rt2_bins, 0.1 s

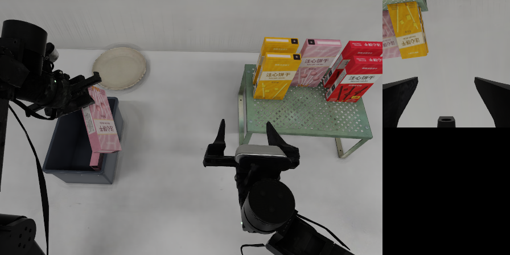R 327 -100 311, 100 5 -6, -4 99 12, 88. L 389 239 281, 37 -24 -90, -24 91 -34, 17. Camera 62 -6 784, 48 3 -88, 4 -100 -1

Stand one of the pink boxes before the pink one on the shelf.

0 117 137 133 132 123 129 0 125 118 130 109 136 131 226
